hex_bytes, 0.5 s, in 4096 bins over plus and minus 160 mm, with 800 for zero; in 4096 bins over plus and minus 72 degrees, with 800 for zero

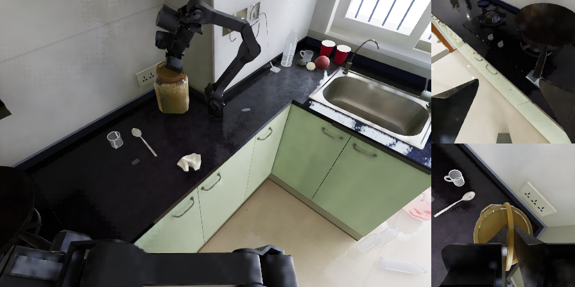R -192 512 856, -54 82 17, -3 -22 97, 4. L -324 512 74, -75 67 -1, -1 0 100, 86. Camera 792, -1 76 65, 100 1 0

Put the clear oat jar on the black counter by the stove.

A0019A7759D58A8548FFF800800800800800800000
